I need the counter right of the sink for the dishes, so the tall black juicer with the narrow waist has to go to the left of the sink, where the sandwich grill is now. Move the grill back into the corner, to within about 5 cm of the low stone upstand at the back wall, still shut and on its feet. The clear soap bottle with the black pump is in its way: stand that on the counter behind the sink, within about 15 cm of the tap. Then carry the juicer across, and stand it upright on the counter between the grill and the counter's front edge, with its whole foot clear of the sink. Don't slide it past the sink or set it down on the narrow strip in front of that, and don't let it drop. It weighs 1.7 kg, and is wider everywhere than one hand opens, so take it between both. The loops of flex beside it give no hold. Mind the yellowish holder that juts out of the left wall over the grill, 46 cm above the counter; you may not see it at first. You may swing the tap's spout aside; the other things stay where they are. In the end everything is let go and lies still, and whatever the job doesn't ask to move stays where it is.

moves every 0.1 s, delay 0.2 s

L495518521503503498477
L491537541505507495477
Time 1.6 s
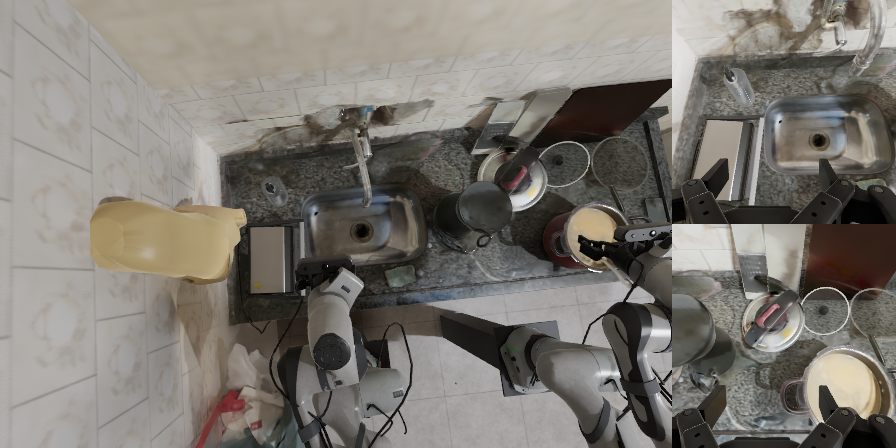C582 R671757275498587549599497510088e669715123 L491758257494586550600502508088e522713110

L486553559506509493479
L486563569506509491489
L483564575505506491500
L480563577504504492500
L473559576503498494500
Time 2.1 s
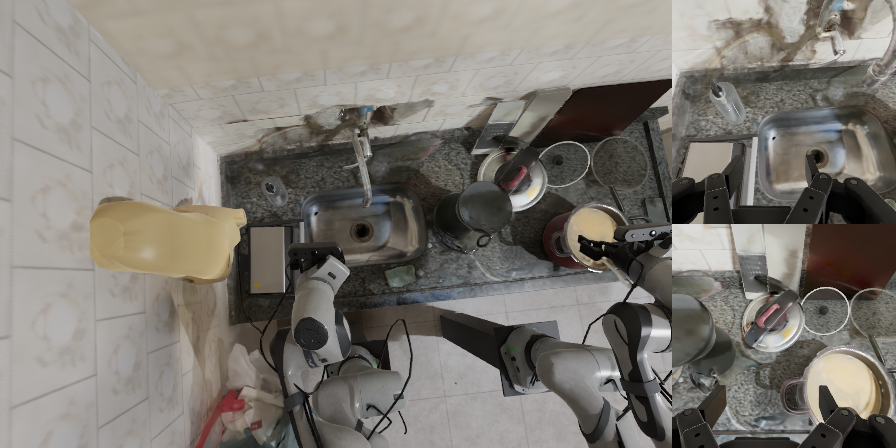C582 R671757275498587549599497510088e669715123 L486773274505581558600494500064e511702124

L467554576503494496500
L463546572502488499500
L461539566501484501500
L458530559500477504500
L456523554500472506500
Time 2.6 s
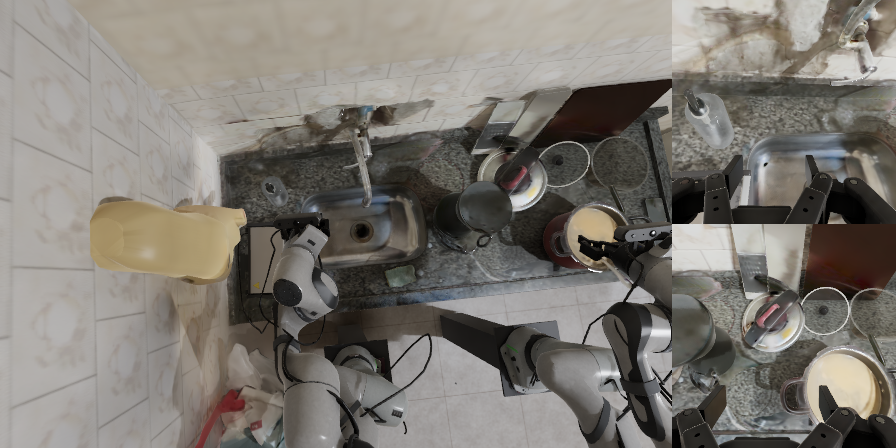C582 R671757275498587549599497510088e669715123 L477795297508578562598484508064e497690159

L455513545498468508500
L456506539497464509500e589507583
L457499531496462509500
L459493526495462510500
L462486521494462510500
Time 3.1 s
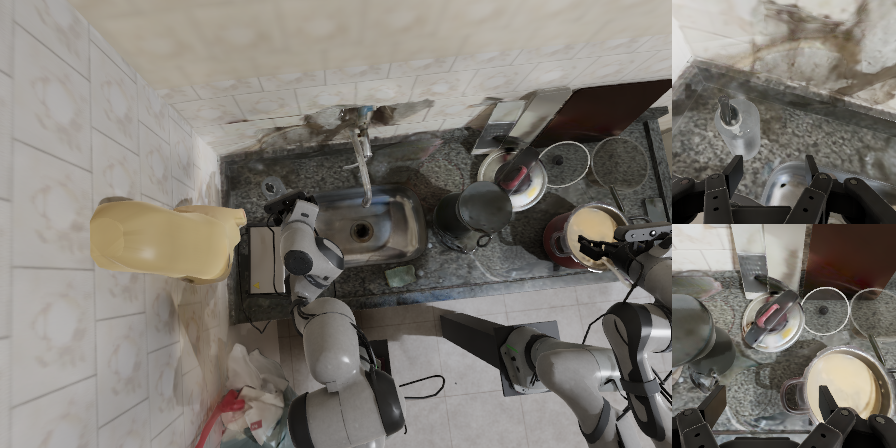C582 R671757275498587549599497510088e669715123 L463804310483580557590488543064e510690188

L464482516493462509500
L473484511495472508500
L482487508497482507500
L491492505499490505500
L495495502500494501500
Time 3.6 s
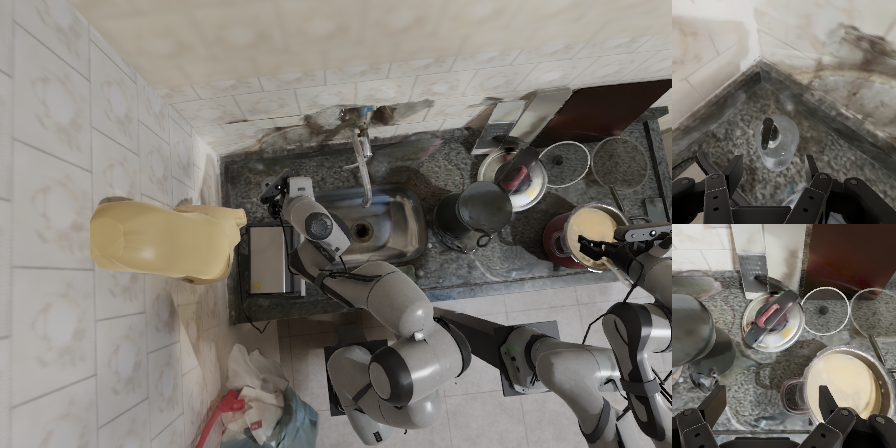C582 R671757275498587549599497510088e669715123 L453801314458581540568499573064e542700205

L498496502500497499500
L501496502501498497500
L503497503501499497500
L504499503
L504501502
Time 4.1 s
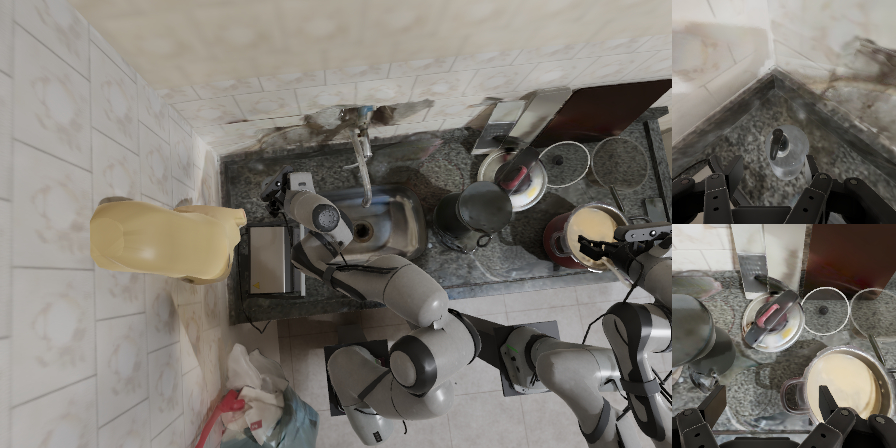C582 R671757275498587549599497510088e669715123 L451799314454581537564501577064e550705209

L503501501
L502501500
L502501500
hold
hold
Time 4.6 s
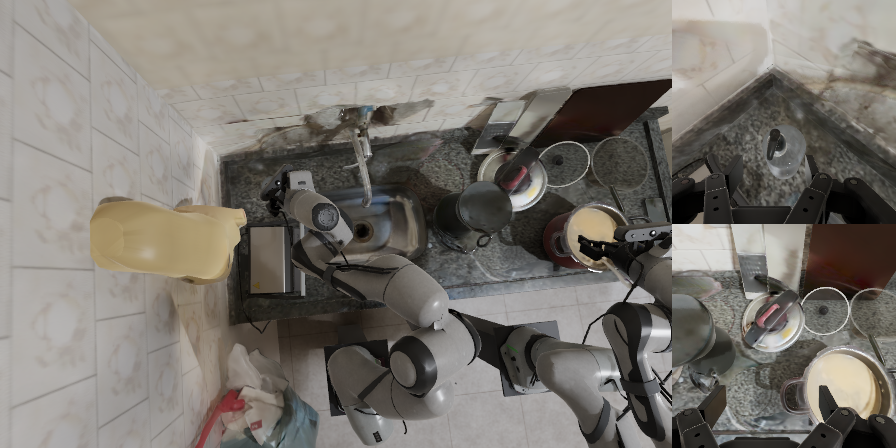C582 R671757275498587549599497510088e669715123 L452799315455581537564500577064e549706209

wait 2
L494512504
L488523508
L483530511
L478530514
L480525515
L482522514
L485520513501502502500
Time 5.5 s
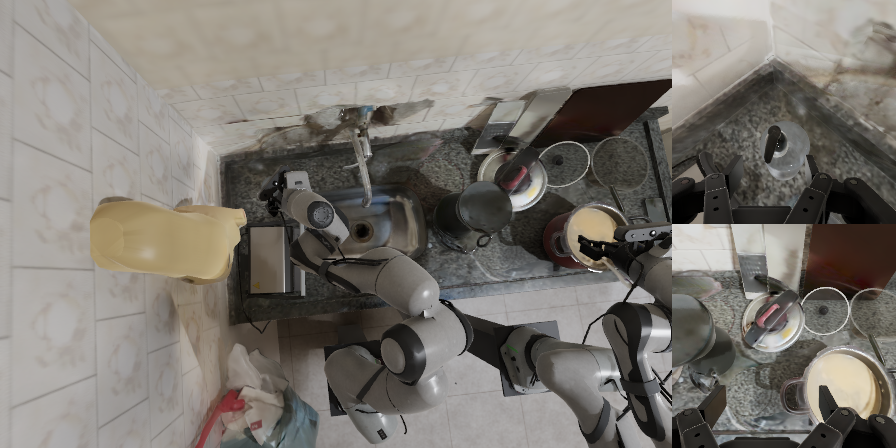C582 R671757275498587549599497510088e669715123 L448809317456582536563500578064e544707215

L486520512501502502500
L485522510501502503500
L484523509500501503500
L486518506500501503500
L487513504499501504500
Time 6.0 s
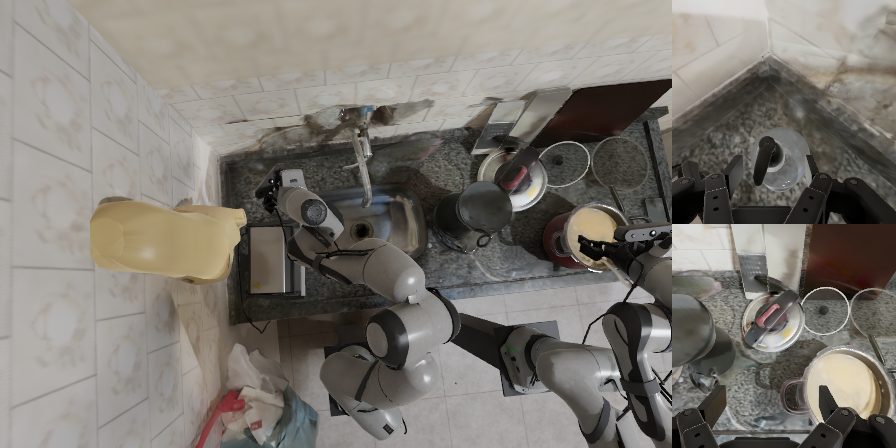C582 R671757275498587549599497510088e669715123 L445817321457582538563497577064e539709221

L489509502499501504460
L490508500499501504460
L491508499499501504460
L490508499499501504460
L491507498499501504460
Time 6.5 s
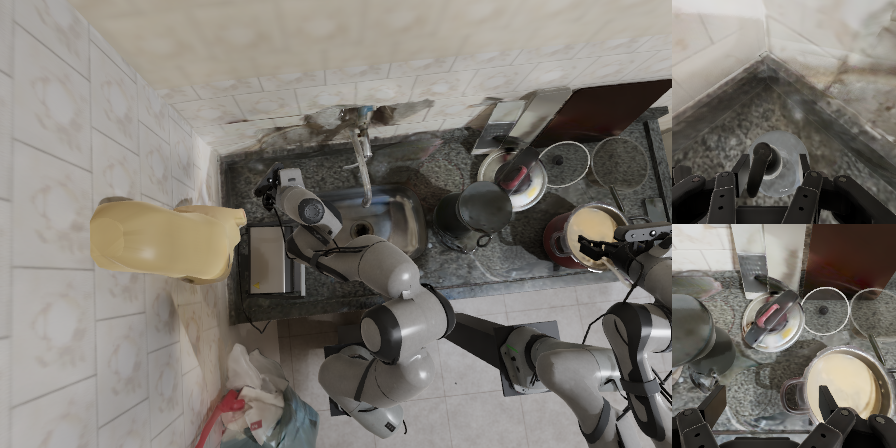C582 R671757275498587549599497510088e669715123 L445817322458582538564497577043e537710223

L494505499499500503467
L498504500499500501473
L500504499499500500474
L500504498499500500474
L500504498
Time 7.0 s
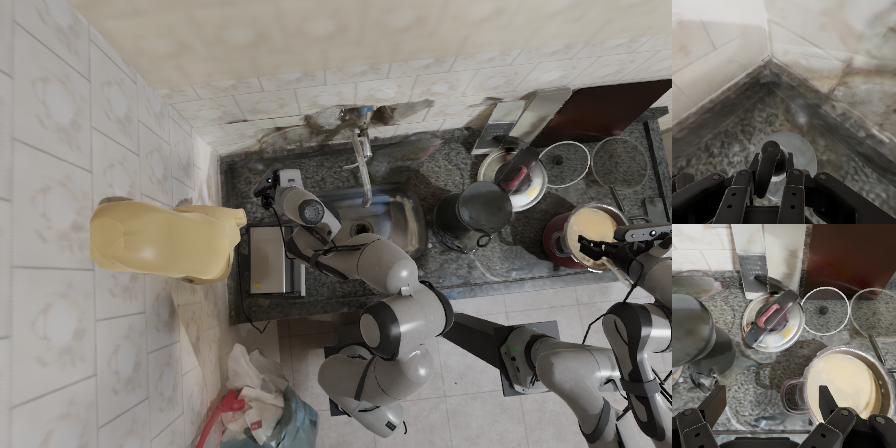C582 R671757275498587549599497510088e669715123 L443818322455581538564499577026e537711224

L500504497
L500504497
L500504497
L500498497
L500492497
L501483497
L501474497
L502475498
L503478500
L503484500
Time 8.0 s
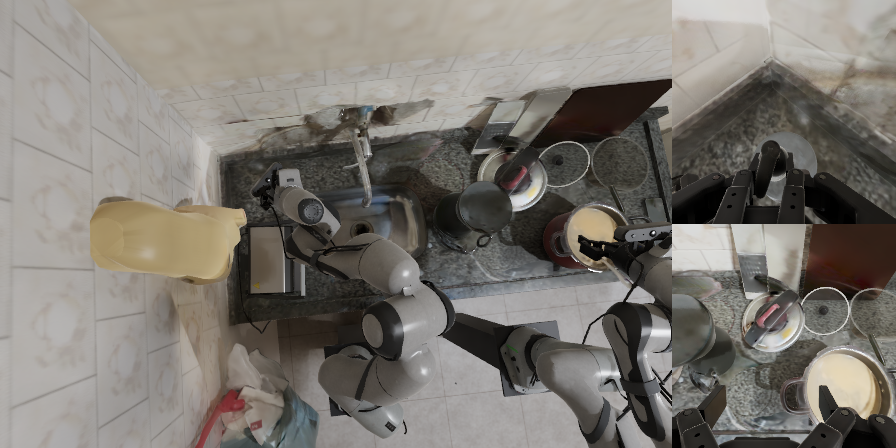C582 R671757275498587549599497510088e669715123 L442816322455581537564500577026e538712224

L503487499
L503487499
L502487499
L503488499
L504492499
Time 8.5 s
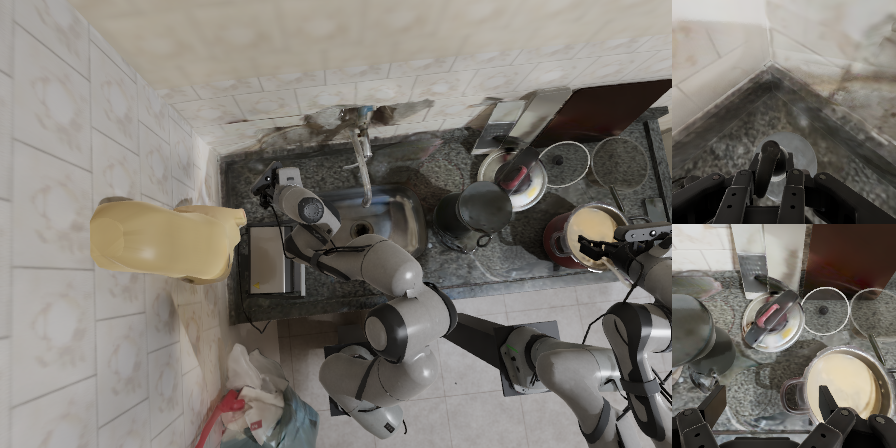C582 R671757275498587549599497510088e669715123 L442814322454581537565501576026e539711223

L504496499
L504499498
L503500498
L502500499
hold
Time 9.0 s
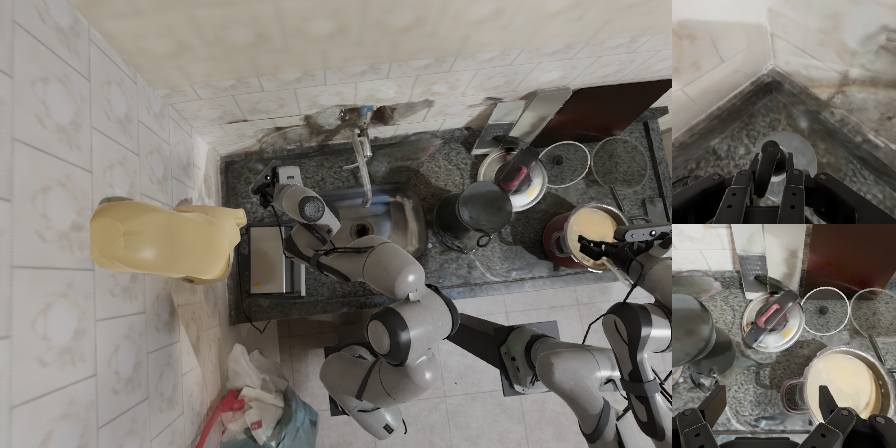C582 R671757275498587549599497510088e669715123 L442812322454581537564501577026e540710221

hold
hold
hold
hold
hold
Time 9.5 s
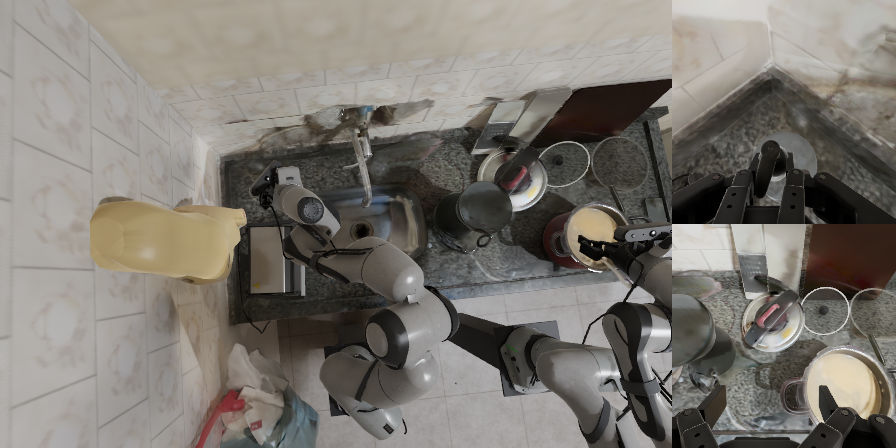C582 R671757275498587549599497510088e669715123 L443812321455581538564500577026e537709221

L503498517500511501490
L507495533500522501490
L515491540501530500490
L520485541502533500490
L526482534503534499490
L532483528503534499490
L537489522502533500490
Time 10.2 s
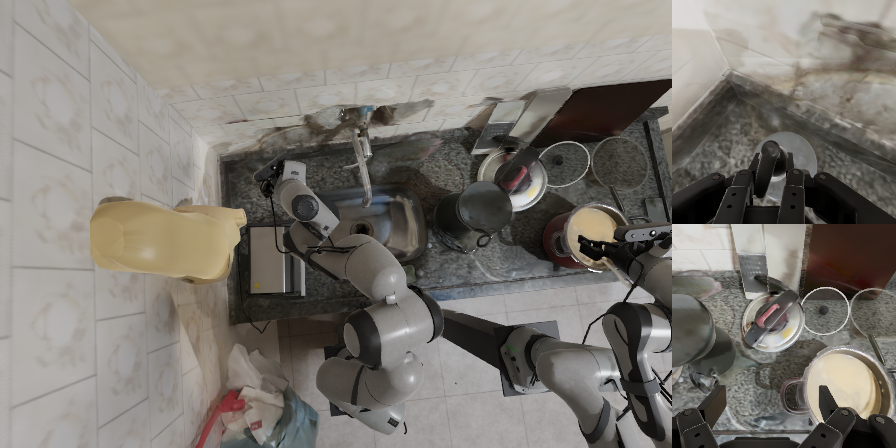C582 R671757275498587549599497510088e669715123 L450812333470582548586501551026e526705219

L540496517502532500490
L546505515500533500490
L550512513499534499490
L553518513498536498490
L555522512498536497490
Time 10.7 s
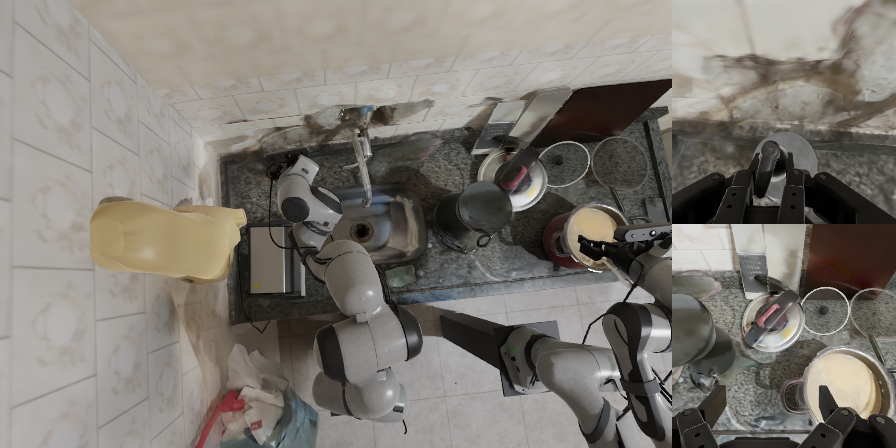C582 R671757275498587549599497510088e669715123 L466805341493580559600502509026e514699214

L551528511498533497490
L546533509498530497490e488513518
L534538507498522497490e488515521
L523543506498516497490
L512545505498509497490
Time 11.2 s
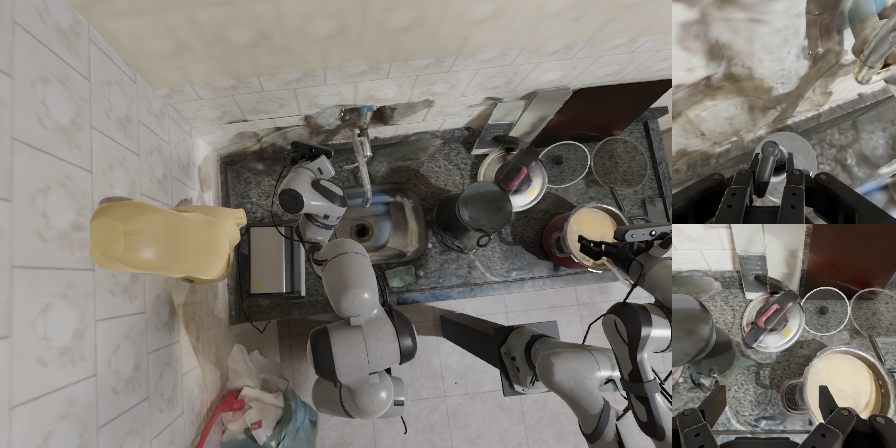C582 R671757275498587549599497510088e669715123 L486807345517581557594503467026e511699214

L506545504497504496490
L503538504497501496490
L501532503497500496490
L500527503498499496529
L500525502498499496529
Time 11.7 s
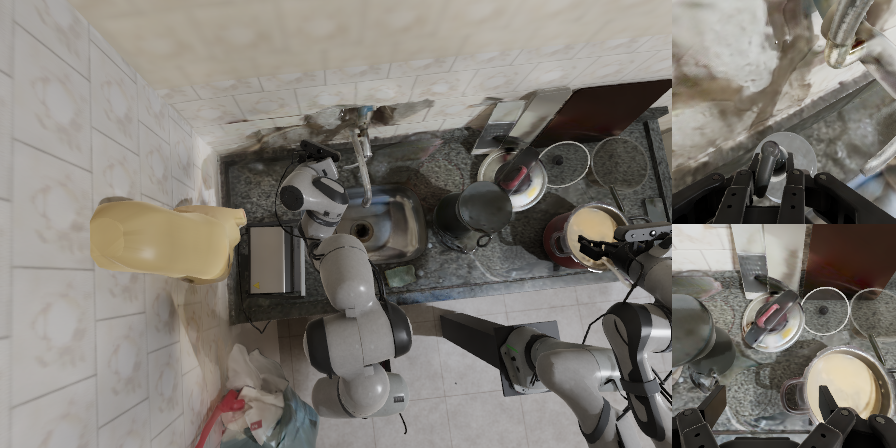C582 R671757275498587549599497510088e669715123 L489814345521581554591504458026e509701216

L500525501498499495528
L500526501497498495520
L500526500497499496512
L499521500498499498500
L500513501
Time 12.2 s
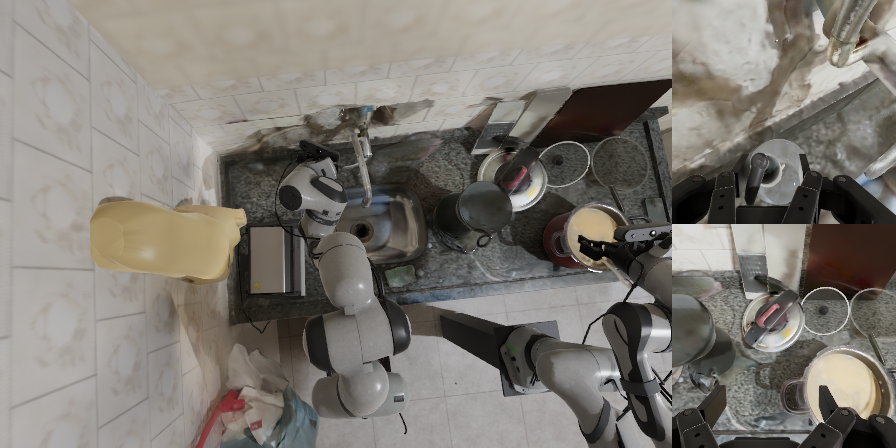C582 R671757275498587549599497510088e669715123 L489816346524581554591501459054e509703218

L500504501
hold
L500498498
L500499498
L500499498
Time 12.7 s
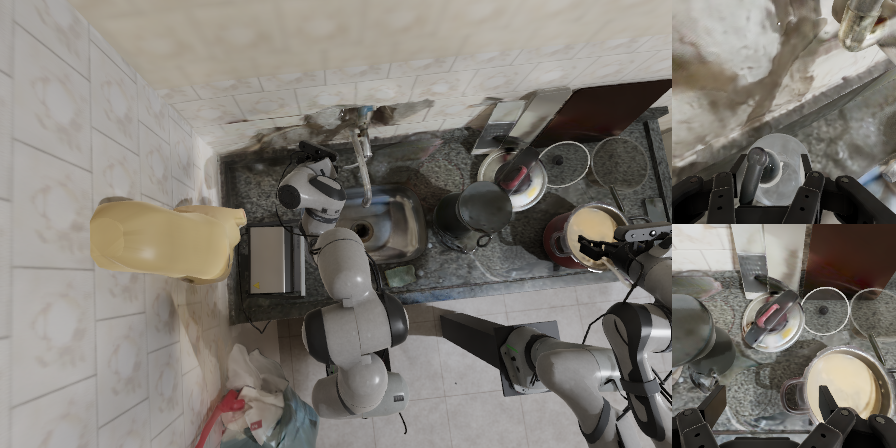C582 R671757275498587549599497510088e669715123 L489820346524581554591500459055e508705221

L500499498
L500499498
L500499498
L500499498
L500499498
L500499498
L500499498
L500499498
L500499498
L500499498
L500499498
L500499498
L500499498
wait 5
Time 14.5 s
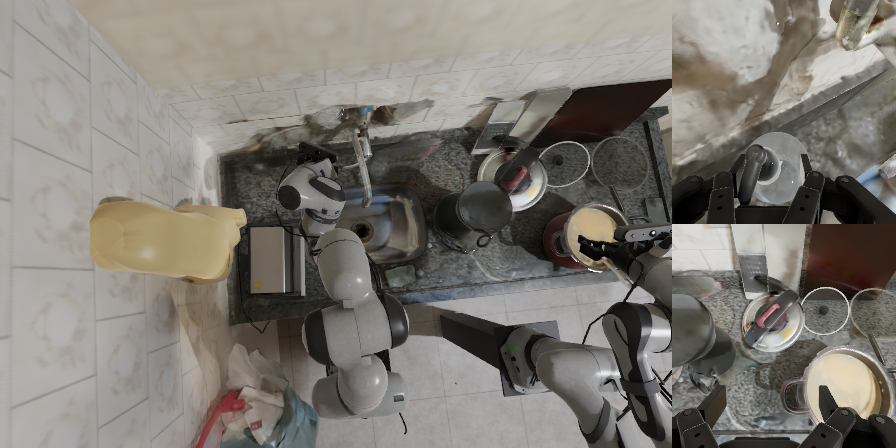C582 R671757275498587549599497510088e669715123 L490820346524581553591500459055e508703219

L492493484498500501500
L484485467497500502500
L477478450496499502500
L474473439495498502500
L474475426495491501533
L475479417496485500533
L476484410496482500531
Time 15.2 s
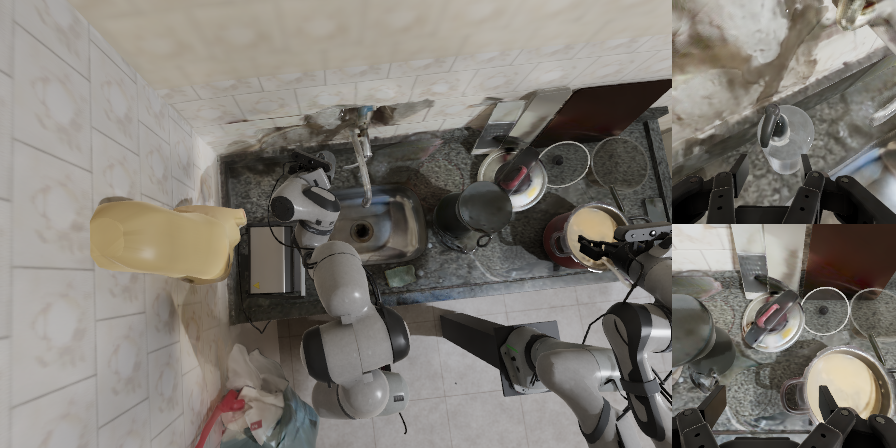C582 R671757275498587549599497510088e669715123 L481814332520583552593502462057e508697209

L477486406495481501522
L477487406494482501513
L477487407493484501500
L476487408492486500500
L475488408492487500500
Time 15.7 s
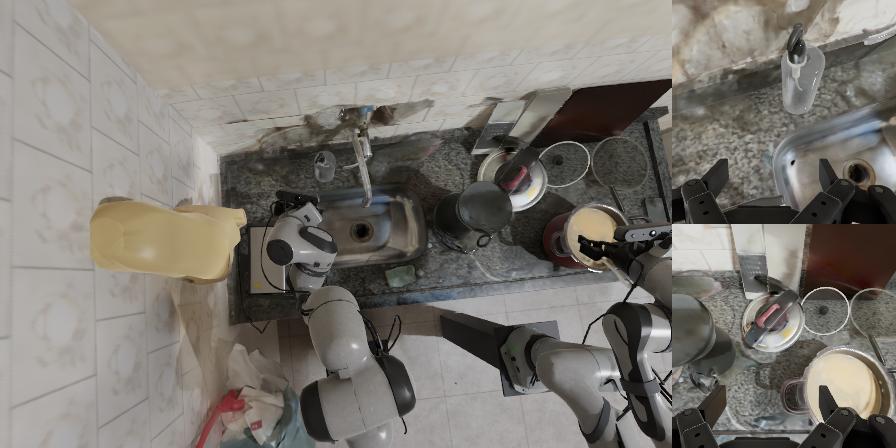C582 R671757275498587549599497510088e669715123 L470811300506587549599502483088e509689185

L476490409491488499500
L479492409490490498500
L480494410489492498500
L479496411488493498500
L479499412486493498500
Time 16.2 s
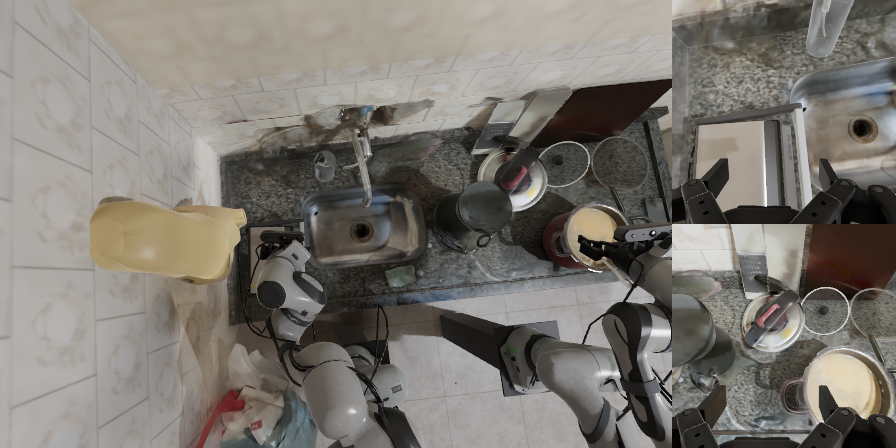C582 R671757275498587549599497510088e669715123 L459810267500592539600502496088e514687162

L478503413485494499500
L477510415484495499500
L476516417484496499500
L479534429485498499500
L480549441486499499500
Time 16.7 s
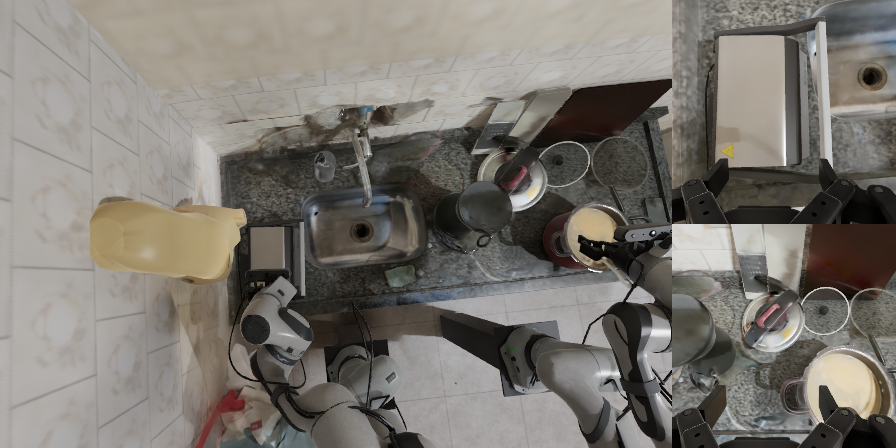C582 R671757275498587549599497510088e669715123 L450814234499597522600500502088e524689151

L486540463490500499500
L487527481493501499500
L488513493496501500500
L487504498497501501500
L487500499
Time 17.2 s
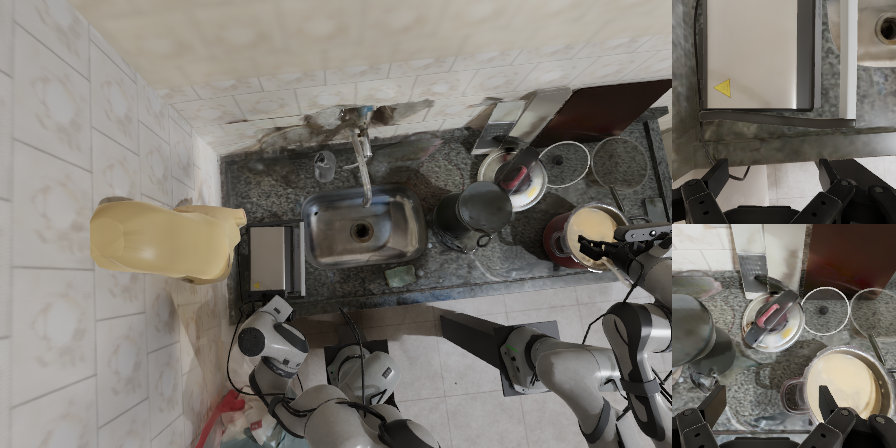C582 R671757275498587549599497510088e669715123 L449826220501599512600498503088e523688155

L487498500
L488498500
L491500499
L496501499
hold
